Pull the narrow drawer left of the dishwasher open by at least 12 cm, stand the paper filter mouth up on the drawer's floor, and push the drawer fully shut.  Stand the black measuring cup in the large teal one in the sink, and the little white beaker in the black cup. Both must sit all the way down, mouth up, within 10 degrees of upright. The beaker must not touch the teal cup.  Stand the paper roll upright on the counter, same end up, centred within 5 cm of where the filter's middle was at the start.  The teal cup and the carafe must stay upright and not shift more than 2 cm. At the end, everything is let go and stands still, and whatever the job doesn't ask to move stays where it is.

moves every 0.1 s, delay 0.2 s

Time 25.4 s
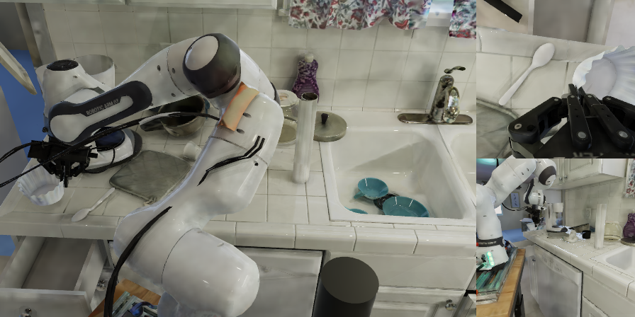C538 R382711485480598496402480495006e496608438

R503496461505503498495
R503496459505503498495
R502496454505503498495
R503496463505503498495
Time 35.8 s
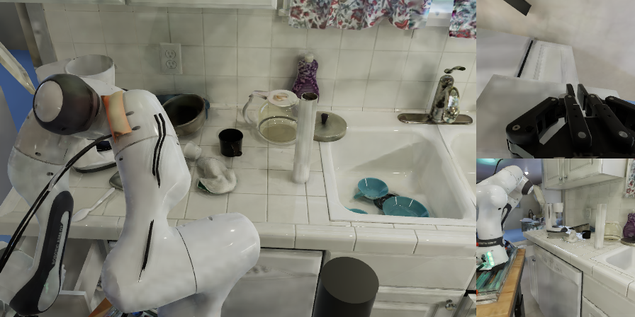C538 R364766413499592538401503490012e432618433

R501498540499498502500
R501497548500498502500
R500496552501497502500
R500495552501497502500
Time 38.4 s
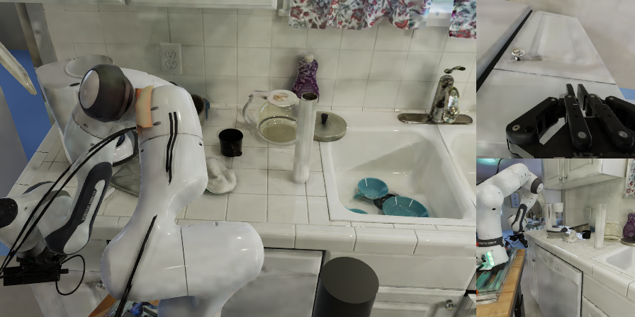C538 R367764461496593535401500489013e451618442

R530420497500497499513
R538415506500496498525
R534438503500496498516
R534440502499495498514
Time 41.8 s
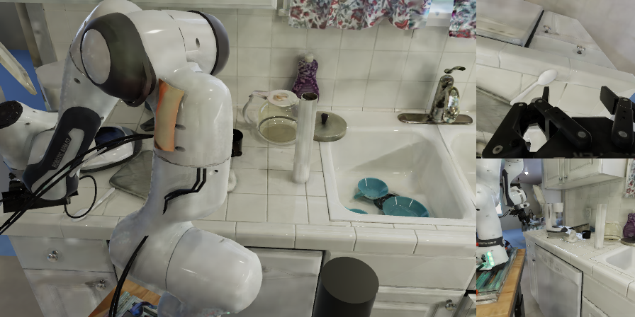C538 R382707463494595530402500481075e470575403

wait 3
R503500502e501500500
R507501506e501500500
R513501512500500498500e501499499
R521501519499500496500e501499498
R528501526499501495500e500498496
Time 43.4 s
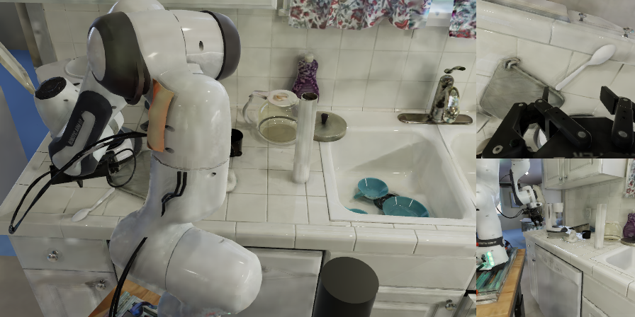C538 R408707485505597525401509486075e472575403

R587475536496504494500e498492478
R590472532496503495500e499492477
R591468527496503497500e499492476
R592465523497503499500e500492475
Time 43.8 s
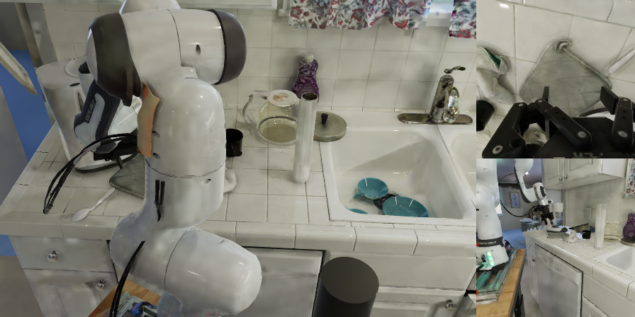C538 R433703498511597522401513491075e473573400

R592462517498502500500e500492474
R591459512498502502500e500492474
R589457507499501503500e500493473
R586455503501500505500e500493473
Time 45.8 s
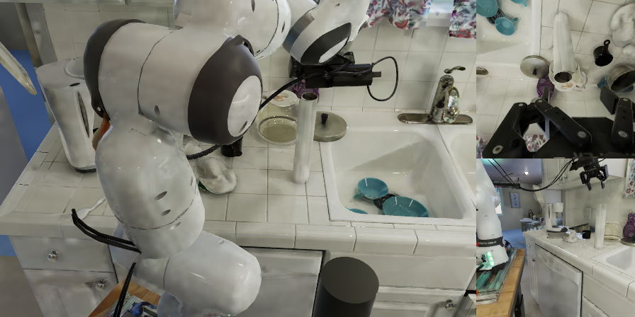C538 R546641499497584553400501493075e477568370

R499496497502498502500e500500497
R495500499501498502500
R494502499500498502500
R494502499500498502500
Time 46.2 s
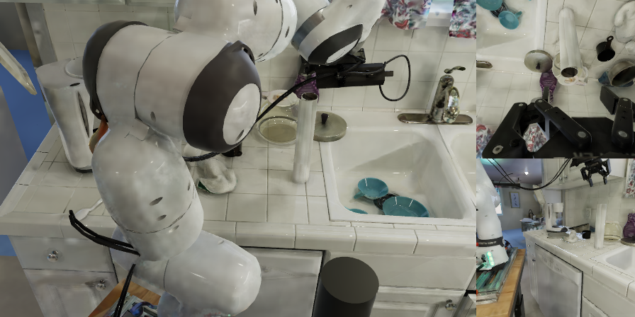C538 R549638497497582557400502492075e477568368

R494502499500498502500
R496501499
R497501499
hold
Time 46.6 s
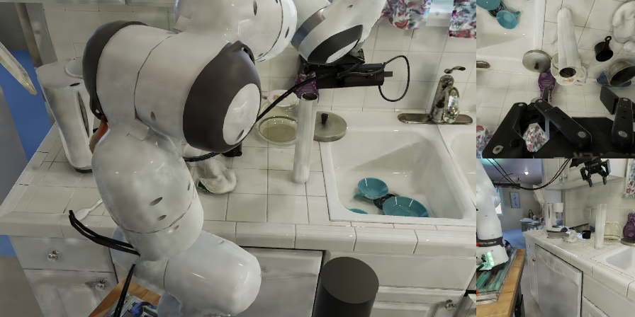C538 R548638497496582557400501491075e477568368

hold
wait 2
R499513507500500500505
R498526515500500500505
R498536520
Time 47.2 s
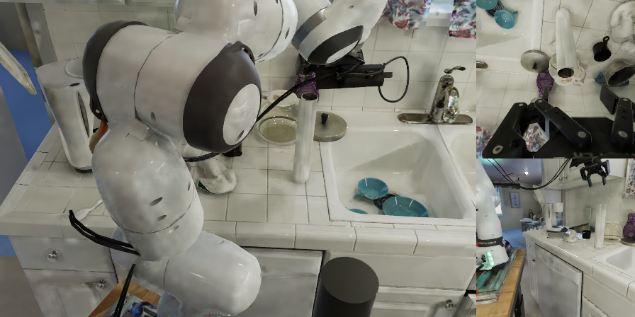C538 R548638497495582557400500491075e477568368

R501546525
R503551527
R504549526
R504548528500502498504
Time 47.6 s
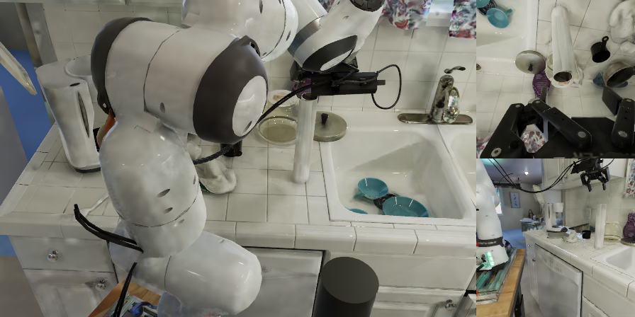C538 R545646501492582557401498489080e479568372

R504546529500502498500
R504535524500502498500
R505531523500502497500
R505528524501501497500
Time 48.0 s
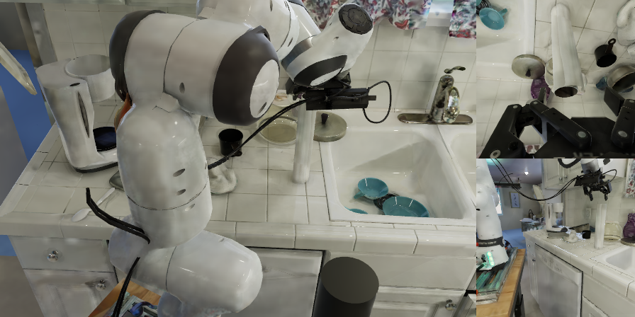C538 R545659507492582557401497490084e483569381

R505526525501501497500
R505527525
R506521521
R507514516
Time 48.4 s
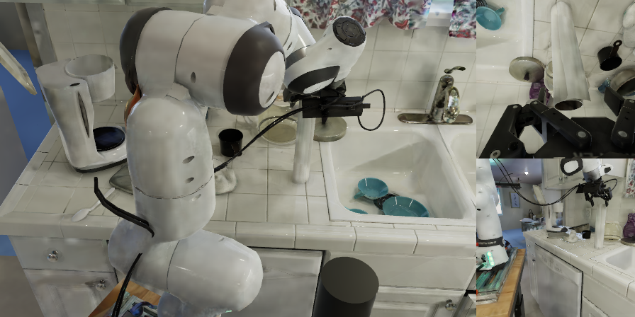C538 R544666512492582557401498489084e485570387

R507508512
R507504509
R506503508501502498460
R504503506501501498460
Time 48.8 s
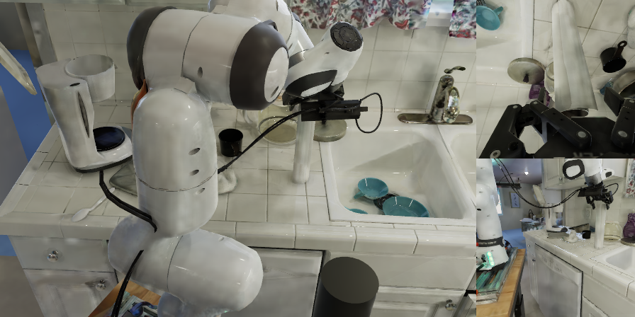C538 R544670515493582556401498489084e487571391

R503504504500501499460
R503503502500501500460
R502501500500501500460
R502500499500500500460
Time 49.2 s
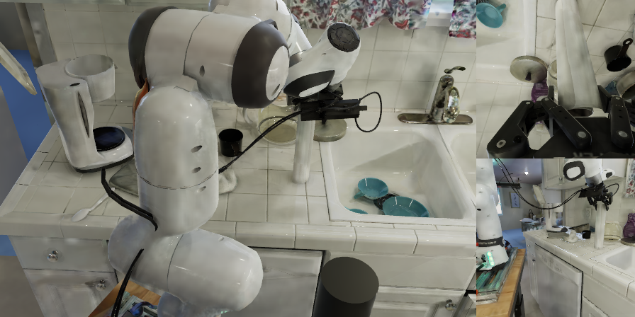C538 R545671516495582557400500490058e487572392

R500499499500500500460
R499499499500500500460
R499499499500500500460
R499499499500500500460
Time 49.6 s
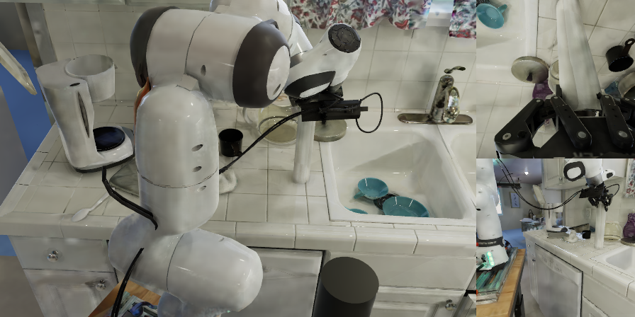C538 R546671517495582557400500491043e487572393

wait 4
R499486499
R499474499
R499463498
R498456496
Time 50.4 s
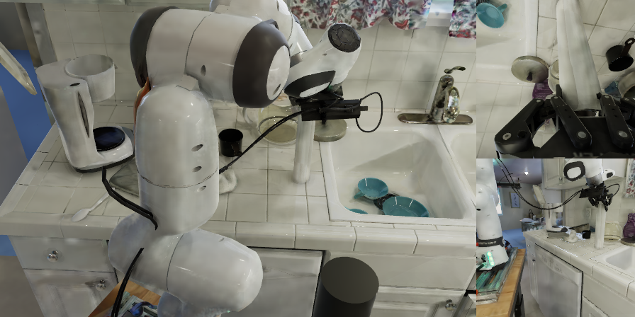C538 R546670517495582558400501491043e487572392

R496467494
R497481493497500502490
R497494493497500503490
R498501493496501503490
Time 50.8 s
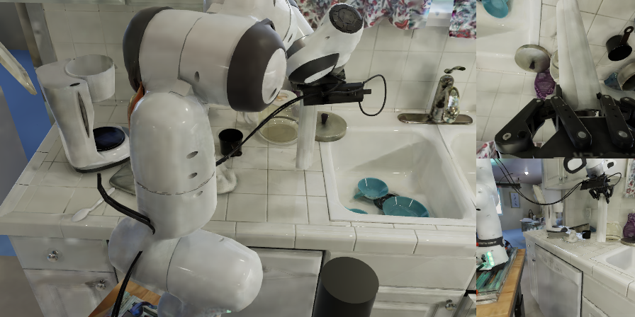C538 R546659518496580559400502490043e486571389

R498503494497501502490
R498502494497501502490
R499501495497500502490
R499500496
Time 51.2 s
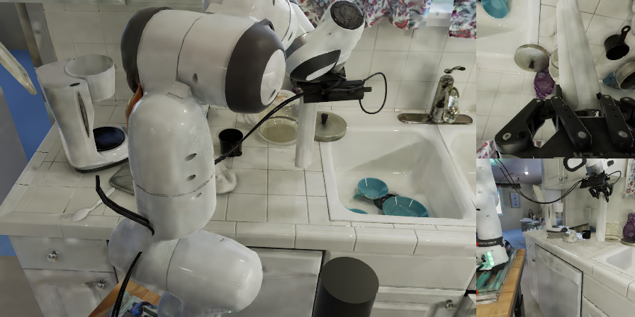C538 R546658517496581559400501491043e485570387

R500499498
R500498499
hold
hold
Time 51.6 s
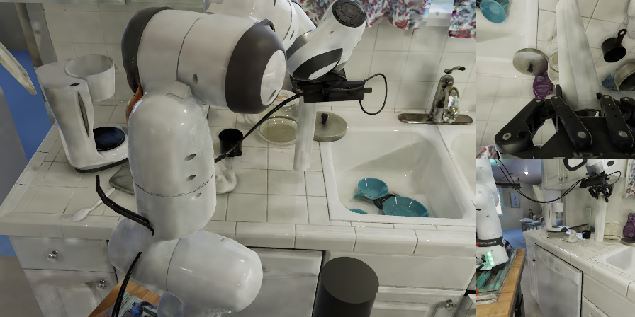C538 R546659516494582557400499491043e485570387

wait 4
R488494494500498499490
R476487487500495499490
R465481480501493500490
R470485481501494500490
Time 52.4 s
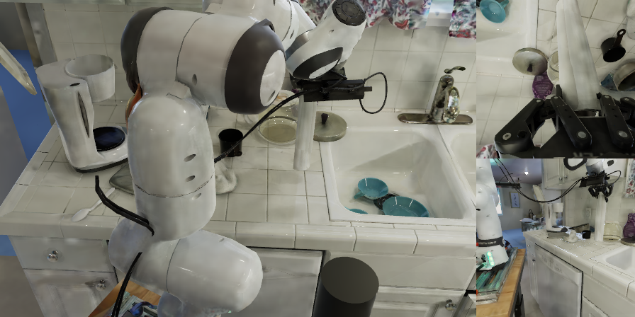C538 R545657516494582556401500490043e485570386

R466487478501493500490
R462490476500492499490
R456491475500490499490
R465494480500492499490
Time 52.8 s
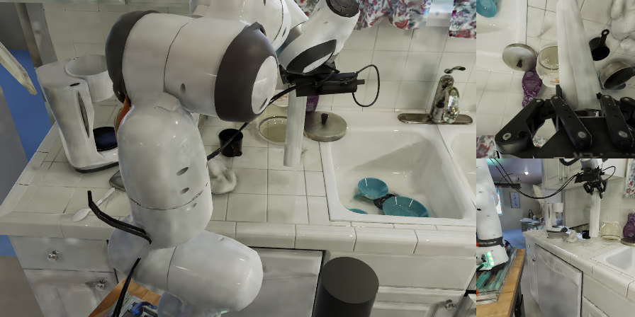C538 R537652513490582556401499484043e482569380

R462496481501491499490
R460499482501490498490
R453501482501488498490
R463502486501490498490
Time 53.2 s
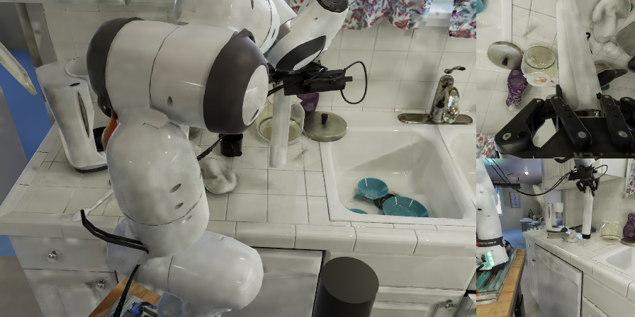C538 R526649508485582555403498476043e478568372

R462502485501490498490
R461502485502489498490
R455502484502487498490
R464502487502490498490
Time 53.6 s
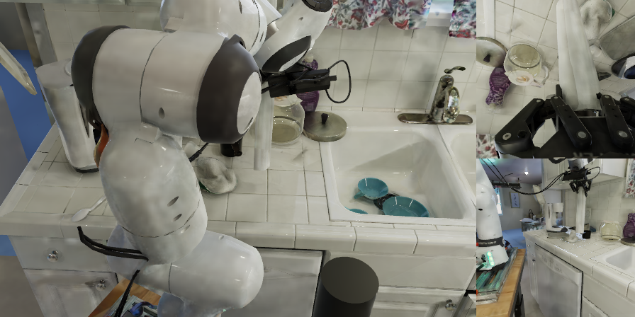C538 R514648505480582553405498468043e476568367

R462501487502490498490
R460501486502489498490
R454501485502487499490
R464501488502490499490
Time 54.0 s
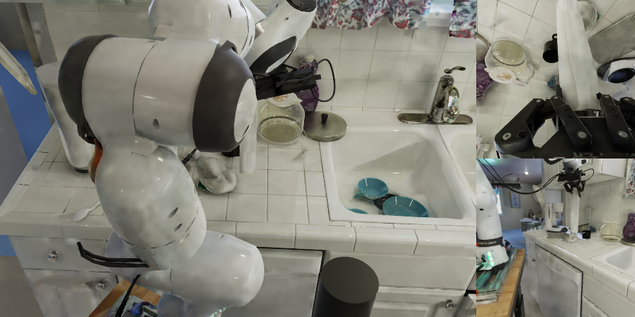C538 R503648503476583551409498459043e474568363

R463501488503490499490
R461501488503489499490
R454501487503488500490
R463501490503490500490
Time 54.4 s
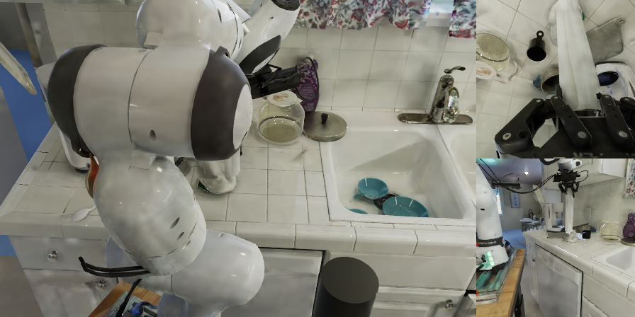C538 R492648500471583548413498451043e473569359

R462501490503490500490
R459501490503489500490
R453501489503488501490
R463501492503490501490
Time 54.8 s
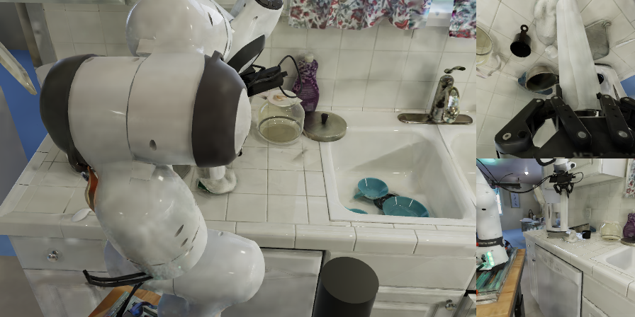C538 R481648497467583544418499443043e472569355

R462501492504490501490
R460501492504489501490
R453502491503488501490
R463502493503490501490
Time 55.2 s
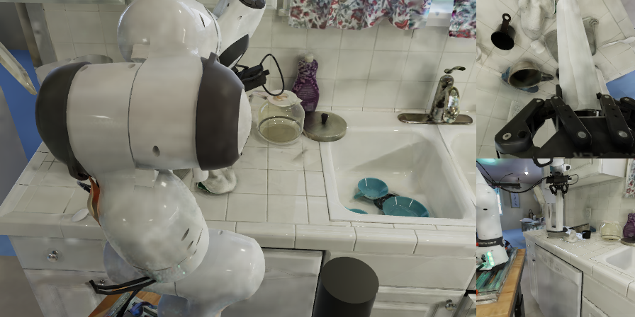C538 R469648495463583541424498435043e472570354

R462502494503490501490
R460502494503489501490
R454503494503488501490
R463502496503490501490
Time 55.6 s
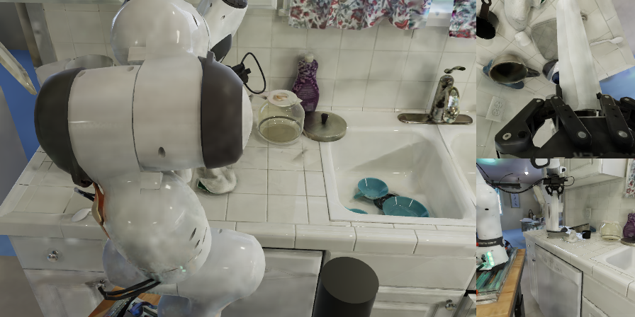C538 R458649493459583538430498428043e472570353

R462503497503490501490
R460503499503489501490
R453504499503487501490
R463504502502490501490
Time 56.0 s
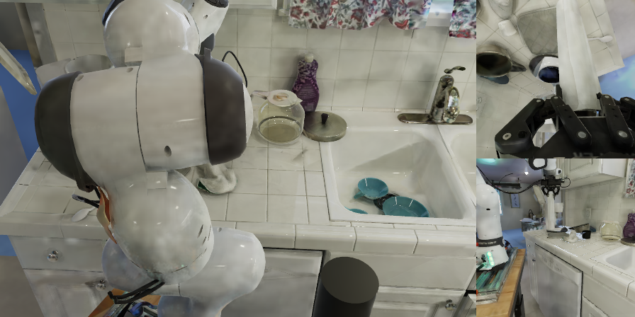C538 R446649491456583534437499422043e472570353

R461504504502490502490
R458503507502489502490
R451504508502487502490
R460503509502490502490
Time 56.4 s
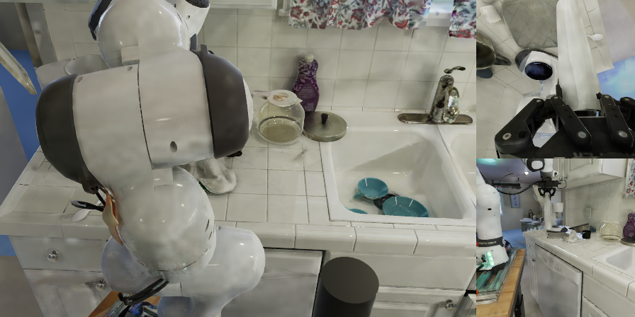C538 R435650489454583530445499416043e473570354

R458504510502489502490
R457504511502489502490
R450504511502487503490
R459503511502490503490
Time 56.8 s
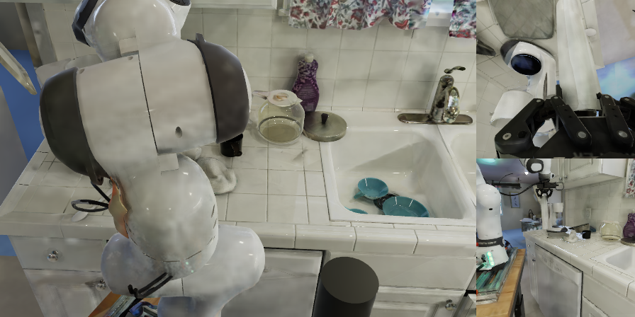C538 R426651489451584525453499412043e473569357

R457504512502489503490
R456505513502489503490
R449505513502487503490
R458504512502490503490
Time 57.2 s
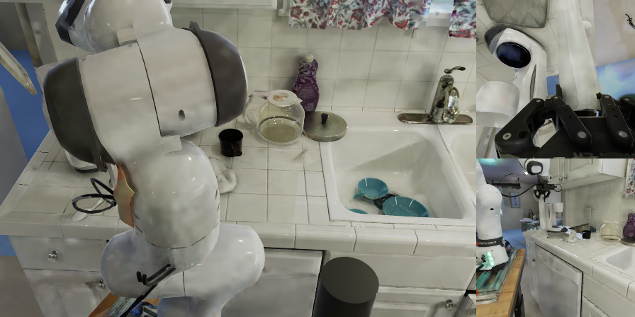C538 R413652489449584520463499407043e472568364

R456505512502490503490
R454505513502489503490
R448506513502487503490
R458505512502490503490
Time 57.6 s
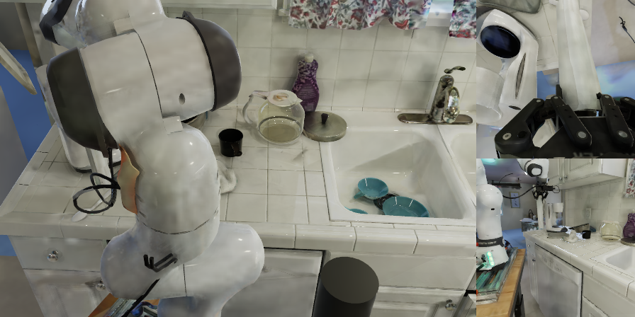C538 R402653490447584515472499404043e470568370

R457506513501489503490
R455506513502489502490
R449507513502487502490
R459506511502489502490
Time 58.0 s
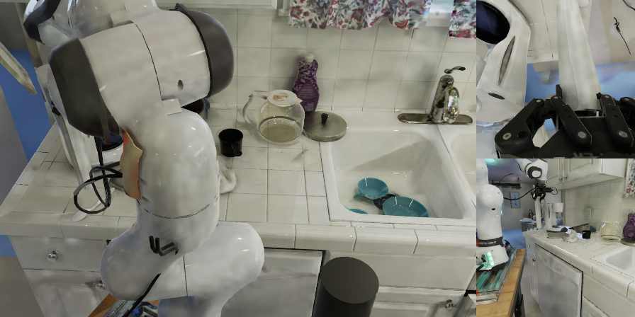C538 R390653491445583510481499402043e469568378

R458509511501489502490
R457512512501488501490
R459512511501488501490
R465520510501490502490
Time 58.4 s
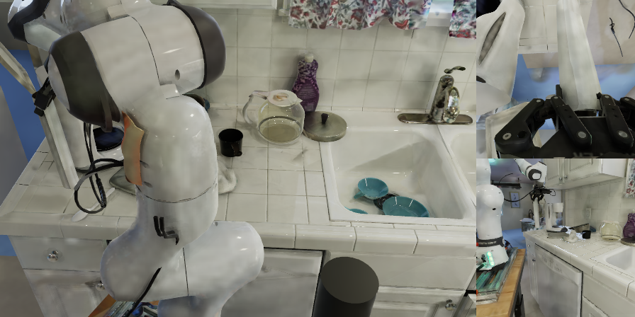C538 R379655492444583505490499401043e466570385

R474525509501493502490
R482527508501494502490
R487521509502496502490
R490517509503497502490
